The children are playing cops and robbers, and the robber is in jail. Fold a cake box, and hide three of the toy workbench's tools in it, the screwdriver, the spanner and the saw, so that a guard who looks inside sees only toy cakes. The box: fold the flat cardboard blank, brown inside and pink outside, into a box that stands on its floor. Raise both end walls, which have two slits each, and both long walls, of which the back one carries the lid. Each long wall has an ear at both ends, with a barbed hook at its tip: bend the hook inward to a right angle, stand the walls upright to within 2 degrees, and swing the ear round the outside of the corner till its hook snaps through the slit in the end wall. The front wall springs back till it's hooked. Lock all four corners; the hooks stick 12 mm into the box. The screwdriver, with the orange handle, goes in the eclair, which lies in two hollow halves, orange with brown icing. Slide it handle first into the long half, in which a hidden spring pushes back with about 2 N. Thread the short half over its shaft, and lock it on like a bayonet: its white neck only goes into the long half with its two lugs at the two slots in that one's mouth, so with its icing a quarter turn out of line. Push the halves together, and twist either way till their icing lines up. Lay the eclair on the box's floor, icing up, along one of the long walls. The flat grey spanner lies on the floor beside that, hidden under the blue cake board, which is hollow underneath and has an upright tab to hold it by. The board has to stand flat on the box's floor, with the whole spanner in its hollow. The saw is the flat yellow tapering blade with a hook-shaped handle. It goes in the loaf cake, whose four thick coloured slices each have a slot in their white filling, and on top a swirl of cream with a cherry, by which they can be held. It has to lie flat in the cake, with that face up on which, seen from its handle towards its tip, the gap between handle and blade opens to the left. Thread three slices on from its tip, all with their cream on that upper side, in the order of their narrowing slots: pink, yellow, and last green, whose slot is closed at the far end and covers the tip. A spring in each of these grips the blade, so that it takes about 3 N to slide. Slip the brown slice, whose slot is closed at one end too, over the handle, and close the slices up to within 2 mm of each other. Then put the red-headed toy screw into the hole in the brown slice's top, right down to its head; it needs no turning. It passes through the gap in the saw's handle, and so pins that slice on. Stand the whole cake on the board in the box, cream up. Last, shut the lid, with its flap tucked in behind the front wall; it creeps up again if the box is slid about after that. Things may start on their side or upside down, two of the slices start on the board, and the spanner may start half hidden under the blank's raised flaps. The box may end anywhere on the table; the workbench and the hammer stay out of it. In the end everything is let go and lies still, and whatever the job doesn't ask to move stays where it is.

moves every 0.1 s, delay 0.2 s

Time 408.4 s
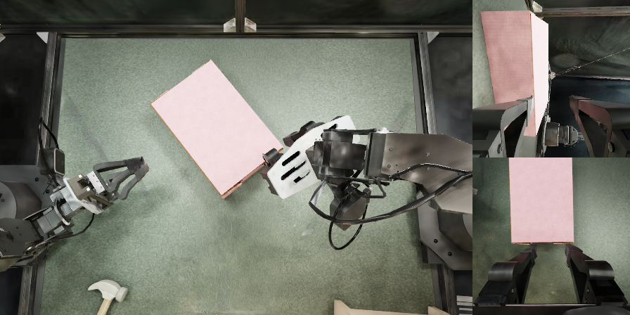C579 R521634277464592519579519558039 L463645274578515561489599490039

R512512497499500496500
R511512496499499496500
R509514496499499496500
R506514498499500496500
R504515498499500496500
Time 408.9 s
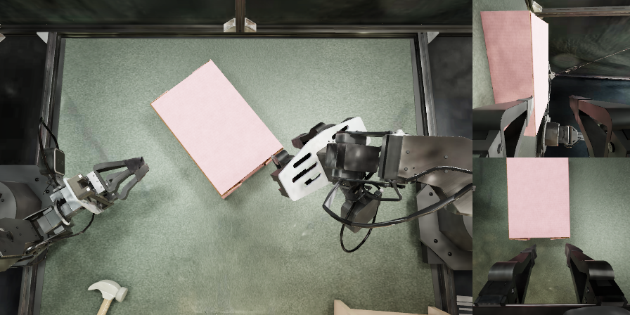C579 R524633276464592519579519558039 L463645274578515561489599490039

R504515499499500496500
R504514498499500496500
R504514499499500496500
R503513499499500496500
R501510499
R501507500
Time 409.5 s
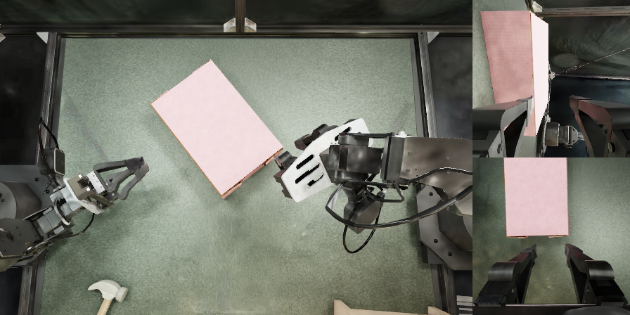C579 R525635276465592518580518558039 L463645274578515561489599490039

R501504500
R500502500
hold
hold
hold
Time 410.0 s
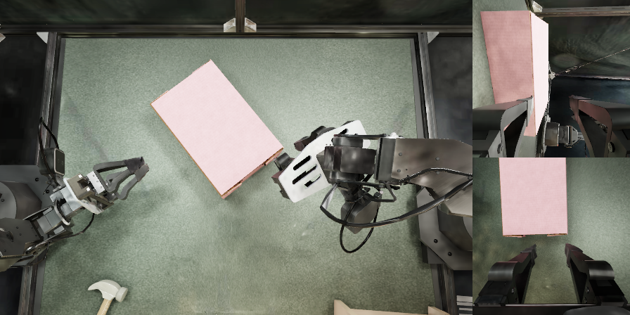C579 R525637276468593518580517558039 L463645274578515561489599490039

hold
hold
hold
hold
hold
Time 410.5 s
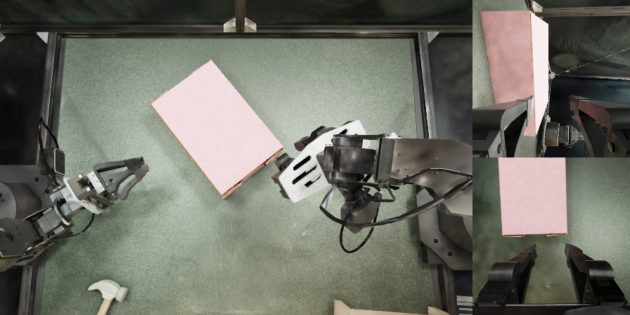C579 R525637276468593518580517558039 L463645274578515561489599490039

hold
hold
hold
hold
hold
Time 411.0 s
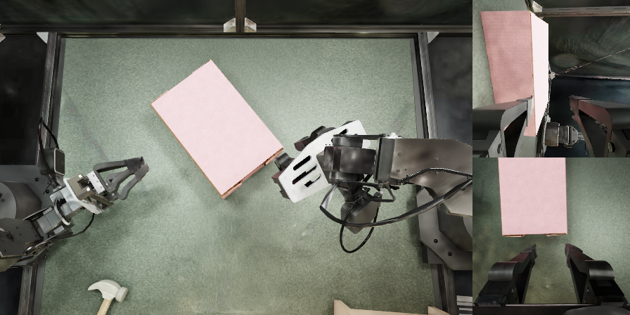C579 R525637276468593518580517558039 L463645274578515561489599490039

hold
hold
hold
hold
hold
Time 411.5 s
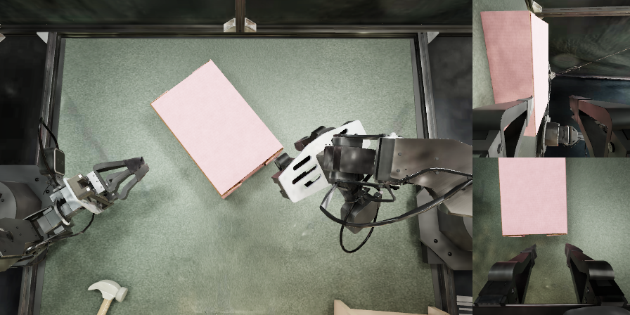C579 R525637276468593518580517558039 L463645274578515561489599490039

done
